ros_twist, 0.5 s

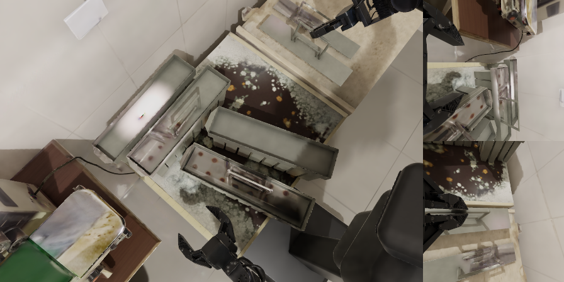R 444 -573 175, 50 21 -84, -4 -97 -26, 8. L 382 232 230, 82 -11 -56, -13 -99 0, 103. Camera 341 192 1065, 16 -21 -96, -79 -62 0

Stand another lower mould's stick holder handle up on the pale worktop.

right_twist: {linear: {x: 0.025, y: -0.049, z: -0.070}, angular: {x: 0.01, y: 0.02, z: 0.01}}
right_gripper: {position: 0.000}
left_twist: {linear: {x: 0.000, y: 0.000, z: 0.000}, angular: {x: 0.00, y: 0.00, z: 0.00}}
left_gripper: {position: 0.103}
